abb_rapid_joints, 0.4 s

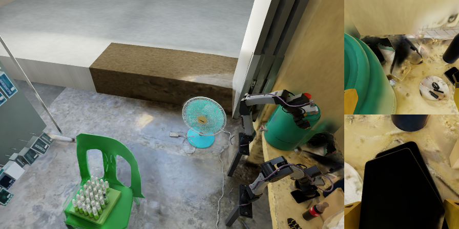R joints 24 92 53 -15 9 12, 372 -91 74, 59 10 -80, 16 -99 0, 79. L joints -21 67 101 -70 -18 -12, 272 178 404, 83 1 -56, 0 -100 -2, 94. Camera -363 -806 1328, -15 67 -73, 98 22 0
T_ROB_R: MoveAbsJ [24.1,92.1,52.9,-14.8,8.8,12.1], vmax, fine, tool0;
T_ROB_R: g_MoveTo 78.6;
T_ROB_L: MoveAbsJ [-21.5,67.1,101.0,-70.4,-18.1,-11.9], vmax, fine, tool0;
T_ROB_L: g_MoveTo 94.4;

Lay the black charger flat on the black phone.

T_ROB_R: MoveAbsJ [19.4,94.6,51.2,-7.5,1.5,4.2], vmax, fine, tool0;
T_ROB_R: g_MoveTo 37.3;
